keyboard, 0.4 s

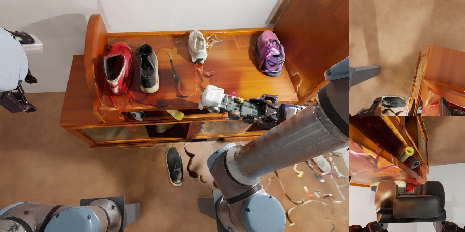R 314 634 325, -93 22 29, -30 -2 -95, 72. L -372 429 250, -4 100 -1, -28 0 96, 87. Camera 1420, 2 91 41, 100 -2 0

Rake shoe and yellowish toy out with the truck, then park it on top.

R> d28 f19 w93 i2 e13 j1 x40
